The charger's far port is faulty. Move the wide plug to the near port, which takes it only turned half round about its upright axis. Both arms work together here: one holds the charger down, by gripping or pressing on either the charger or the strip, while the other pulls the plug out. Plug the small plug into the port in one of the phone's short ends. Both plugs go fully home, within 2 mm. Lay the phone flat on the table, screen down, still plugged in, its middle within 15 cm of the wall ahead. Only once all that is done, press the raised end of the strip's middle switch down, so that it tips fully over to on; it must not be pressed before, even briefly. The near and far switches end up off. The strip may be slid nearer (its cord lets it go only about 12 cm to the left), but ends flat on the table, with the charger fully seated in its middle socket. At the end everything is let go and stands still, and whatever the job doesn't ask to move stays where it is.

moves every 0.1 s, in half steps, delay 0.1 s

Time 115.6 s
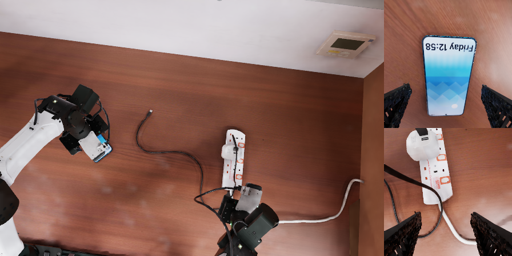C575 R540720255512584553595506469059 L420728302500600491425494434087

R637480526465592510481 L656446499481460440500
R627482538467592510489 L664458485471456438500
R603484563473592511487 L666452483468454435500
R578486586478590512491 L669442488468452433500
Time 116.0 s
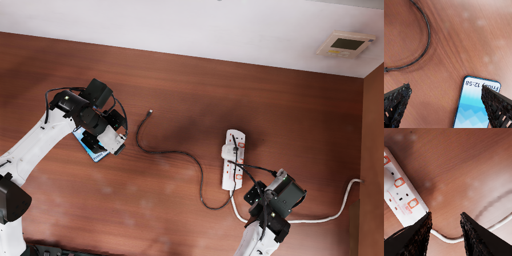C575 R557719260516595527574506433034 L443724301527595484436506424087

R556488600482586513500 L668440486464452433500
R547492603486584513500 L666444483460454434500
R538494597490578510500 L646456478457458441495
R531496592491572508500 L622478466450462450495
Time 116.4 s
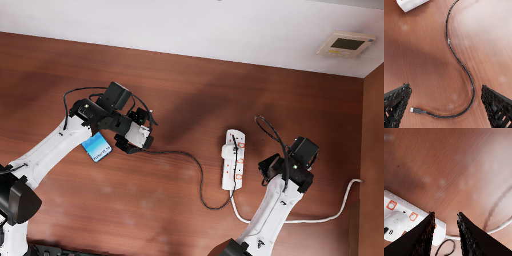C575 R563717274508599507542503409028 L472720301562577486456520413087

R501498585491568508500 L600490468450466458493
R476502583493568507500 L588496470449470464495
R453506565497556505500 L579500476452472468494
R444508549500546502500 L575502478452474472500
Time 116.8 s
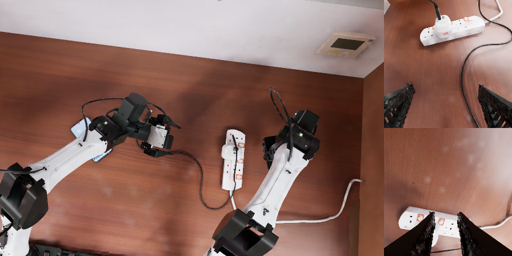C575 R562716286501600499512499401028 L493720298583555487473519406078

R448506530500536500500 L564504482455476478495
R455506518498530500500 L556504486458478481500
R467502510498522498500 L544500494465480486500
R479496510499516496500 L536500498470482489500
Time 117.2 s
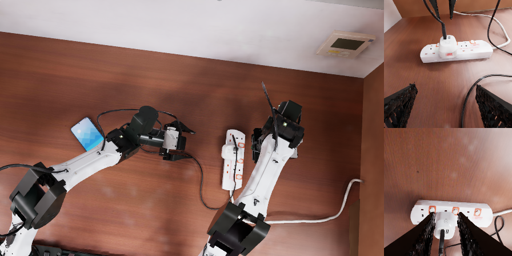C575 R553718291497600498497498400028 L506723295591539489484510402073

R491490508501512494500 L523494504476486492500
R497488507501508494500 L514492510481486495500
R499488506503504493500 L505490515487488498500
R499486508503502493500 L501488516492490499500
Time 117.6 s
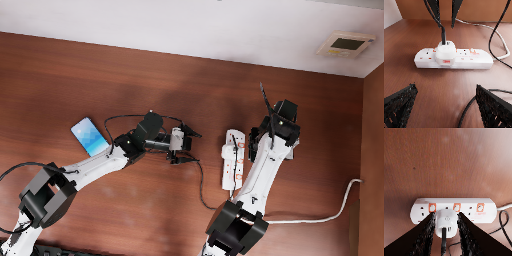C575 R551719291496600497491496400028 L510724293594533488487501401073

R501486508503502491500 L499486516496490499500
R502484510503502491500 L499484516498492498500
R502484510503502491500 L499486516498492500500
R502484510503502491500 L499486516498492500500
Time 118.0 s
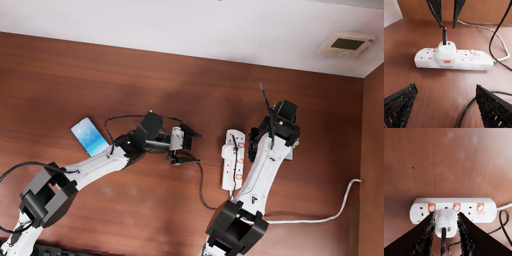C575 R551719291496600497491496400028 L510724293594533489488499401073

R504484509503500491500 L499486516498492500500
R502484510503500491500 L499486516498492500500
R502484510503500491500 L499486516498492500500
R504484509503500491500 L499486516498492500500
R504484509503500491500 L499486514500494500500
R504484509503500491500 L498484513
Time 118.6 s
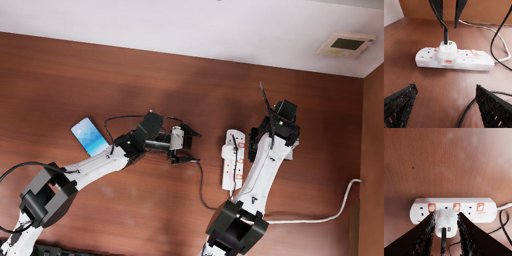C575 R551719291496600497491496400028 L510724293594533490490498401073

R504484509503500491500 L500482510
R504484509503500491500 L500482510
R502484510504500491500 L500482510
R504486509505502493500 L500482510
